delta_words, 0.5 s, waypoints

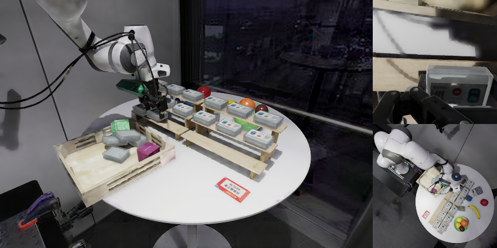R -134 388 776, 8 99 10, -75 0 66, 76. Camera 453, -1 49 87, 100 1 0

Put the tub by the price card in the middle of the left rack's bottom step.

R left 2 down 1 near 2 tipaway 0 close 39
